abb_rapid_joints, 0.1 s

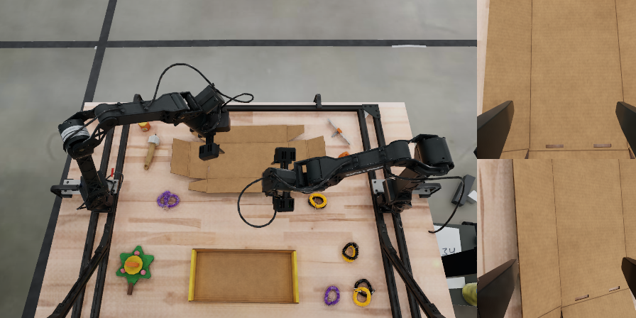R joints 2 98 61 -32 24 -6, 60 -91 100, 40 37 -84, 91 -4 42, 79. L joints 32 106 75 -35 14 27, 186 75 111, 0 -48 -88, -100 -1 1, 79. Camera -301 6 1047, 41 1 -91, 0 -100 -1
T_ROB_R: MoveAbsJ [2.1,97.7,61.2,-31.6,24.3,-6.3], vmax, fine, tool0;
T_ROB_R: g_MoveTo 79.5;
T_ROB_L: MoveAbsJ [32.0,105.6,74.6,-34.6,14.2,27.2], vmax, fine, tool0;
T_ROB_L: g_MoveTo 78.8;

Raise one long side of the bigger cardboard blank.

T_ROB_R: MoveAbsJ [1.4,97.4,60.8,-30.7,24.2,-9.2], vmax, fine, tool0;
T_ROB_R: g_MoveTo 80.4;
T_ROB_L: g_MoveTo 80.4;
